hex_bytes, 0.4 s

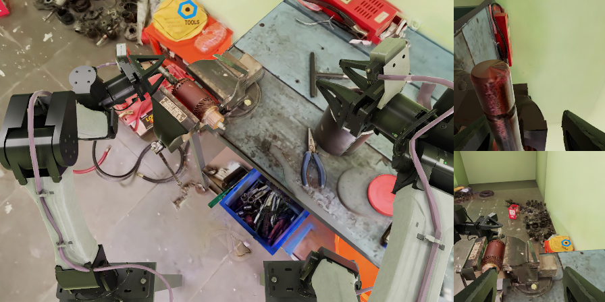R 167 441 296, -66 17 73, 74 1 67, 50. L -167 673 484, 84 -1 55, 1 -100 -4, 50. Camera 816, -1 93 36, 100 1 0

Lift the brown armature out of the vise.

8037FD8028037FF8007177FD7F080281B808806729
